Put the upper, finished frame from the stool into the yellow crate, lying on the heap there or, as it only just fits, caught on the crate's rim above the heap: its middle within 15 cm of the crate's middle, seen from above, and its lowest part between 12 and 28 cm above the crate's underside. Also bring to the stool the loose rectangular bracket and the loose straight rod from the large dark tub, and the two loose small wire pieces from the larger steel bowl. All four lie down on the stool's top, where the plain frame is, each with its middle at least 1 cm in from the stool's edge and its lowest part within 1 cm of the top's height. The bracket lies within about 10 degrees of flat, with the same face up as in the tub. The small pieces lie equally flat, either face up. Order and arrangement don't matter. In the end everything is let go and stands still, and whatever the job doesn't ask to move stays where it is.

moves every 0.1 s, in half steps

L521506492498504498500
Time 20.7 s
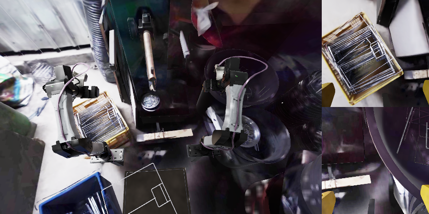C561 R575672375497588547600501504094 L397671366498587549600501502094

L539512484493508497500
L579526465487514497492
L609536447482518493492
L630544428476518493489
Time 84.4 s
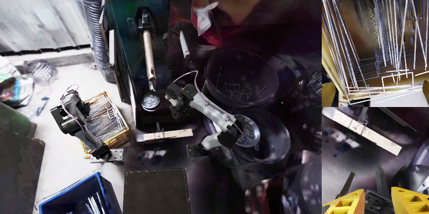C561 R524695346492599509578500562029 L373741362500600500467500595093

R609426602525518511500
R610428598524518509500
R610428596524518509500
R611436591522516508500
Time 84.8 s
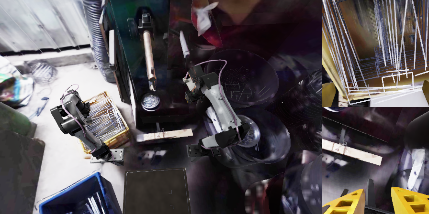C561 R544683364491597525589497545029 L373741362500600500467500595093

R611448591520516508500
R616466584513516505500
R621474579513518505500
R625480578513518505500
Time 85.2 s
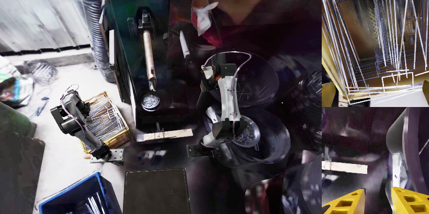C561 R569676380496594534596495526029 L373741362500600500467500595093

R630482577513520503500
R627492580513520503500
R623502579511520504500
R602538569506520507500
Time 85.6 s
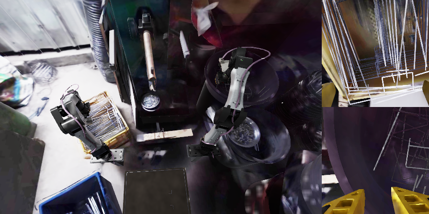C561 R591677391501593536599495509029 L373741362500600500467500595093

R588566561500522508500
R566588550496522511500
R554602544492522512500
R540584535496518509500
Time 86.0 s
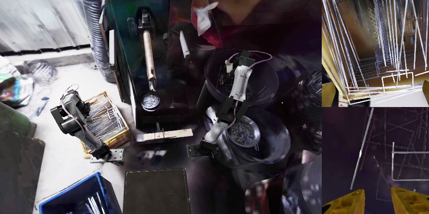C561 R601689396502595530600498499029 L373741362500600500467500595093

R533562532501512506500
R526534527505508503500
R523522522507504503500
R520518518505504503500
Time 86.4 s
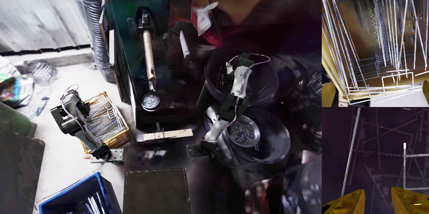C561 R605696399502596528600500494029 L373741362500600500467500595093

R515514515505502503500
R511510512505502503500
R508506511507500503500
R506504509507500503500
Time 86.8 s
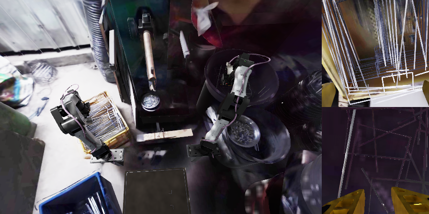C561 R606697400502596528600500494029 L373741362500600500467500595093

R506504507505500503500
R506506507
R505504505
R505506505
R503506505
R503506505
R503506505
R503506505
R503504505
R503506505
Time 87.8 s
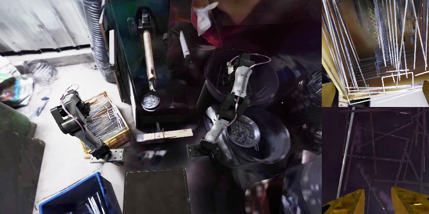C561 R607697401502596529600500493029 L373741362500600500467500595093

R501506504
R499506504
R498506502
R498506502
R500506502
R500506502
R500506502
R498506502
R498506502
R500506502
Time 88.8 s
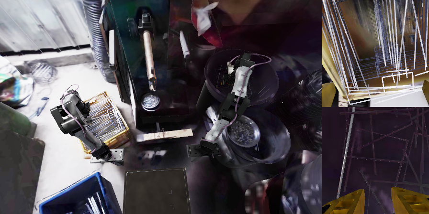C561 R607697401501595530600501493029 L373741362500600500467500595093

R500506502
R500506502
R498506502
R498504502
R498504500
R511504504
R524504505
R549504510
R568498512502496500500
R576494513502492500500
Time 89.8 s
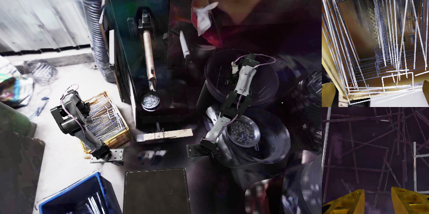C561 R616699403502595530600501492029 L373741362500600500467500595093

R573496509500490502500
R554498505498490502500
R535500501496490503500
R509498494497490505500
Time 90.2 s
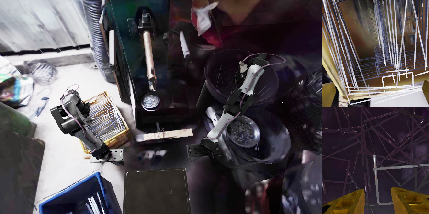C561 R628699405502595531600500493029 L373741362500600500467500595093

R497496495497492505500
R489496494499492504500
R491496496498494502500
R491498496
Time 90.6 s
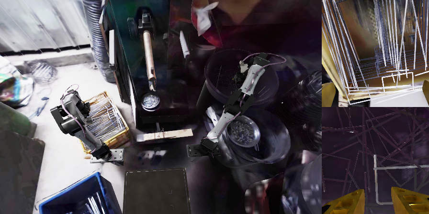C561 R627699405501595531600501495029 L373741362500600500467500595093

R493498495
R493498495
R493498495
R493498495
R493498495
R493498495
R493498495
R493498495
R493498495
R493498495
R493498495
R493498495
R493498495
R493498497
R496498499
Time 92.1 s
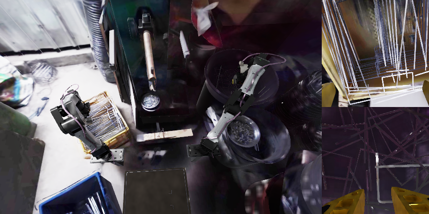C561 R627699404500595530600502496029 L373741362500600500467500595093

R496498501
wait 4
R500502500
R502508498
R503514495
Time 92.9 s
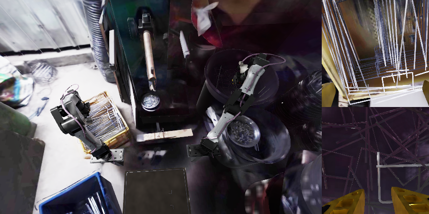C561 R626700404498596529600503497029 L373741362500600500467500595093

R505516495502498500500
R507508496504496497500
R509500496507496494500
R508496498509498494500
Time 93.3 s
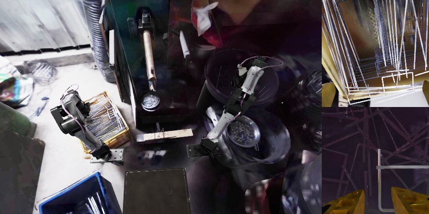C561 R627705403497596526600504498029 L373741362500600500467500595093

R506496499509500494500
R506494501507500494500
R506498501505500497500
R506502499
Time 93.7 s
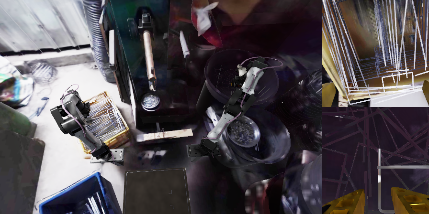C561 R627705403497596529600503499029 L373741362500600500467500595093

R504508499
R500500500500500500500
hold
hold
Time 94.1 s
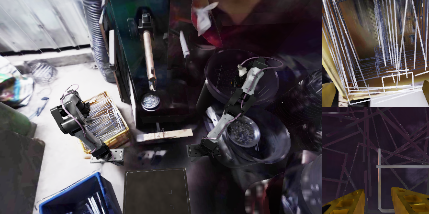C561 R627705403498596530600503499029 L373741362500600500467500595093

hold
R502504500500500500481
R502506502500500500481
R502504502500500500478
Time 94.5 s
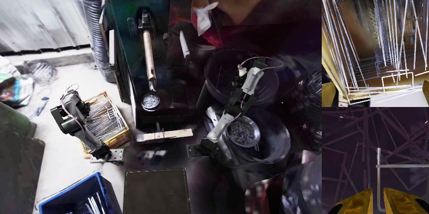C561 R627705403497596529600503499008 L373741362500600500467500595093

R500504502500500500488
R500504502
hold
R502504502
R502492502
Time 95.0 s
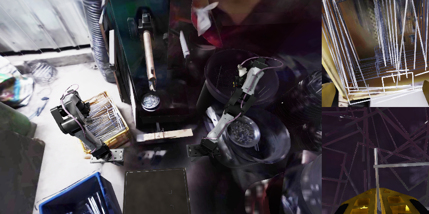C561 R627705403497596529600503499003 L373741362500600500467500595093

R502478502
R494456491
R487442476
R484456475
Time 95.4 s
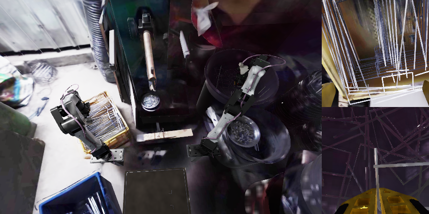C561 R627700402497596529600503499003 L373741362500600500467500595093

R488470480
R493478485
R496478491
R499478494505500497497
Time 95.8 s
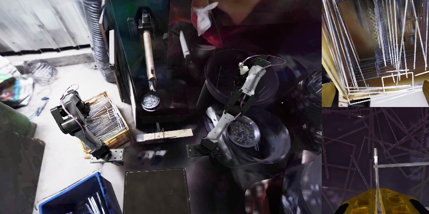C561 R626700401496596527600505499003 L373741362500600500467500595093

R499476496505500497497
R499478496505500497497
R499478496505500497497
R499478496505500497497
R499478496505500497497
R499478496505500497497
R499478496505500497497
R499480496505500497497
R501486496
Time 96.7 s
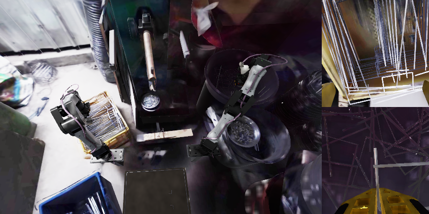C561 R625697400497596529600504499003 L373741362500600500467500595093

hold
R500506500
R500508502
R500508502
R500508502
R500508502
R500508502
R500508502
R500508502
R500508502
R500508502
R493492495500498498497
R483476489504496497497
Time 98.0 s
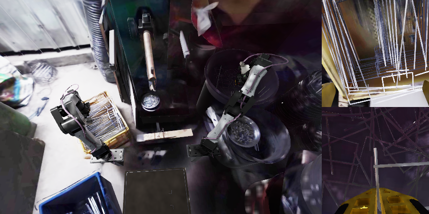C561 R625696400497595530600503499003 L373741362500600500467500595093

R461440478509488494497
R442404465518480488497
R409382456523470485497
R383384451524462487497
